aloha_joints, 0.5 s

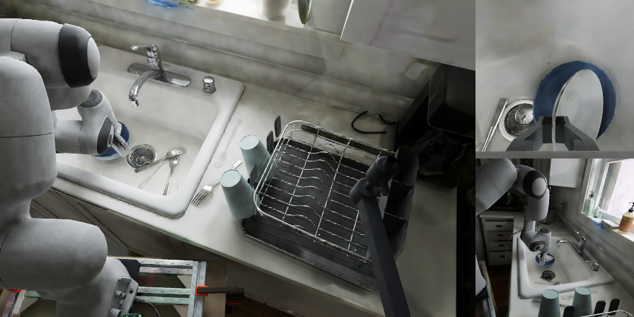R joints 0 48 12 -131 5 189 -91, 496 129 -73, 16 17 -97, 64 73 23, 4. Camera -113 -349 848, 51 2 -86, 4 -100 0
[0.003, 0.834, 0.213, -2.279, 0.088, 3.291, -1.590, 0.05]

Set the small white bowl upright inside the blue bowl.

[0.002, 0.902, 0.208, -2.231, 0.075, 3.316, -1.594, 0.00]
